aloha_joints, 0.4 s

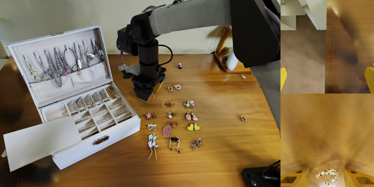R joints 44 134 108 -71 1 -5, 300 -106 13, -8 -10 -99, 76 -65 0, 41. L joints 13 77 98 -84 7 12, 270 445 304, 46 -1 -89, 0 -100 1, 94. Camera -119 -15 453, 69 -10 -71, -9 -99 4
[0.234, 1.337, 1.702, -1.475, 0.121, 0.205, 1.00, 0.776, 2.342, 1.884, -1.242, 0.022, -0.079, 0.43]

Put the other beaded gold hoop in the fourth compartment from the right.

[0.234, 1.337, 1.702, -1.475, 0.121, 0.205, 1.00, 0.775, 2.350, 1.895, -1.235, 0.024, -0.083, 0.00]
